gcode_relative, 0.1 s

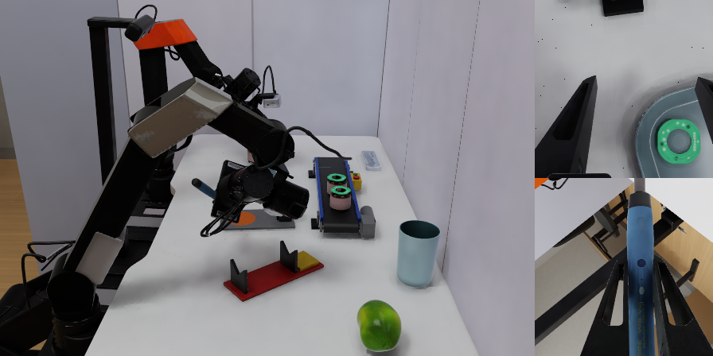R 223 -145 120, -43 74 -51, -18 -62 -76, 15. L 328 250 78, 70 -9 -71, -14 -99 -1, 63. Camera 354 -1099 573, -3 92 -40, 100 4 0

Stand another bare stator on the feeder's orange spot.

T1 G91 G1 X0.0 Y0.0 Z0.0 A0.0 B0.0 C0.0 S0.0
T2 G91 G1 X-6.9 Y10.7 Z-2.1 A-0.1 B0.6 C1.2 S62.9
